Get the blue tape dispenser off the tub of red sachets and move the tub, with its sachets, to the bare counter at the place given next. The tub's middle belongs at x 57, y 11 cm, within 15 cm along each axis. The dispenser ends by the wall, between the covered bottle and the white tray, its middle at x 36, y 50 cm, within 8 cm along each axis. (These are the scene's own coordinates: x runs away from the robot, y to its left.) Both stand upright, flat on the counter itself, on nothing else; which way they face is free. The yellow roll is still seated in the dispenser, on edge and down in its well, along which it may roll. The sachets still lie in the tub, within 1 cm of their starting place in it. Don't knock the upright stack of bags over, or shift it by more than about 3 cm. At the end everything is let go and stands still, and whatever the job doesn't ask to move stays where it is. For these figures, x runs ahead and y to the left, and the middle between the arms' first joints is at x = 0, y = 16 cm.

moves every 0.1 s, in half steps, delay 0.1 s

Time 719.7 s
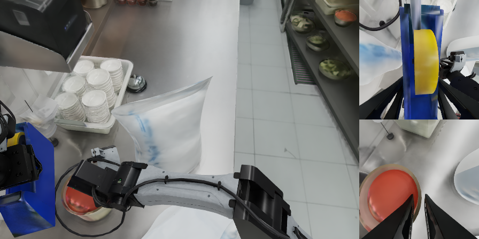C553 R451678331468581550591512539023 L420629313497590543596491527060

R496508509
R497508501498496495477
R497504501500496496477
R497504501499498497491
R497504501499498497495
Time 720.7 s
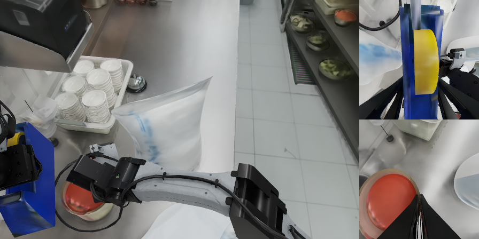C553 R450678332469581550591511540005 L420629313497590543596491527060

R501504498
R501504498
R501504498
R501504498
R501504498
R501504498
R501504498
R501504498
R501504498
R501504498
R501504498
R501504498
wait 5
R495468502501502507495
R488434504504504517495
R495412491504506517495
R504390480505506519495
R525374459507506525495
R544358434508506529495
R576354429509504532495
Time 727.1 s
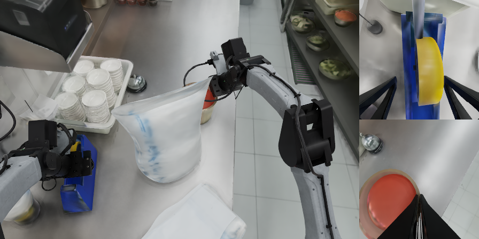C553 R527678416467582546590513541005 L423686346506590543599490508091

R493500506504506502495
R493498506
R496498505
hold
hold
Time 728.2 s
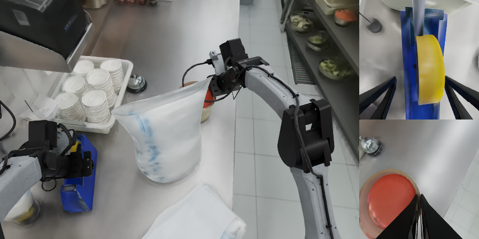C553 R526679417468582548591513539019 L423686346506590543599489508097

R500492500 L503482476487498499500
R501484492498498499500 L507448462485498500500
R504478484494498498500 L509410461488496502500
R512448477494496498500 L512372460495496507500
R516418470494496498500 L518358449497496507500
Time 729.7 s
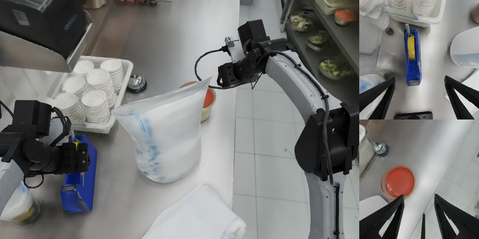C553 R536659408470583547592511538060 L429656334502591541600495507097

R506460490505496504500 L499490502
R506460490505496504500 L499494502
R506460490505498504500
R507464494507500503500
R503474497
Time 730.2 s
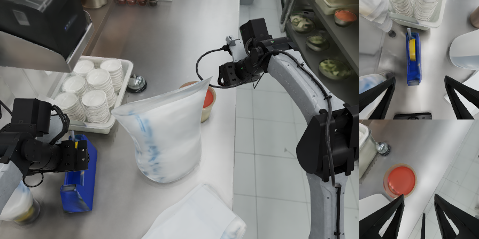C553 R536655407469582547591512539060 L429655334501590543600495509097

R500492500
R498508504
R498516506
R498514506
R498512506
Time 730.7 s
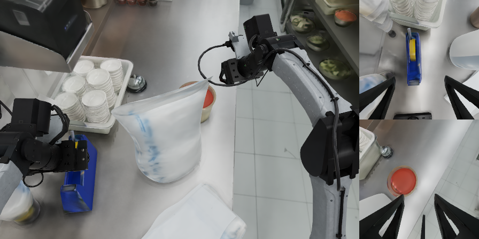C553 R537653406468581549591512539060 L429655334501590543600495509097

R498510506
R498512504
R499512502
R501512503
R501510503
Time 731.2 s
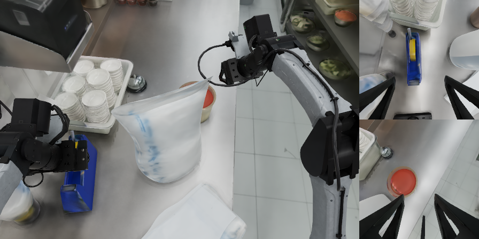C553 R537653407468581549591512539060 L429655334501590543600495509097

R501510503
R499508502
R500504500
R502500501
hold
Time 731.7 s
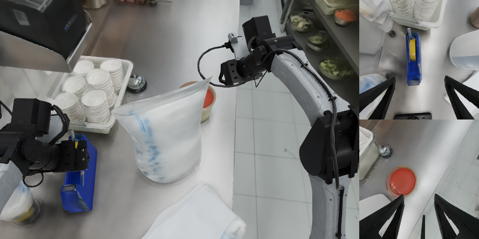C553 R537654407468582548591512539060 L429655334501590543600495509097

hold
hold
hold
hold
hold
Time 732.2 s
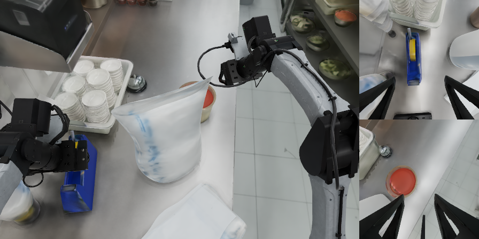C553 R537654407468582548591512539060 L429655334501590543600495509097

hold
hold
hold
hold
hold
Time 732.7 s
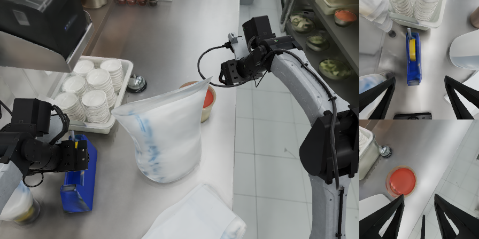C553 R537654407468582548591512539060 L429655334501590543600495509097

hold
hold
hold
hold
hold
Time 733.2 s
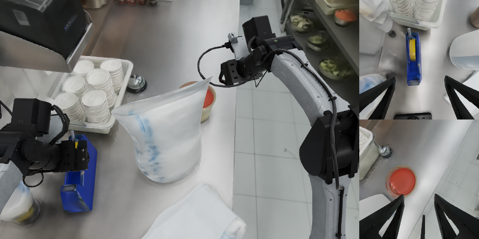C553 R537654407468582548591512539060 L429655334501590543600495509097

done
